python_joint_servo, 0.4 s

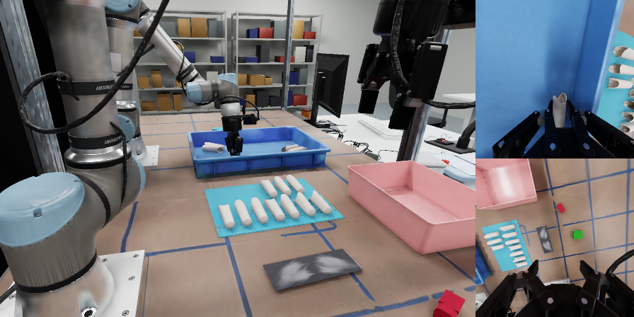R joints 65 -89 86 -83 -91 -13, 496 -461 350, -7 1 -100, -21 -98 0, 87. L joints -88 -98 -133 -36 75 -9, 424 181 40, 5 -27 -96, 17 -95 27, 32. Camera 213 -791 448, 20 90 -37, 98 -22 1
right.servo_j([1.137, -1.553, 1.496, -1.456, -1.583, -0.228])
right.gripper.move(0.087)
left.servo_j([-1.542, -1.713, -2.317, -0.631, 1.302, -0.157])
left.gripper.move(0.032)

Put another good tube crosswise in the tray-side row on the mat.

left.servo_j([-1.548, -1.742, -2.328, -0.589, 1.301, -0.163])
left.gripper.move(0.000)
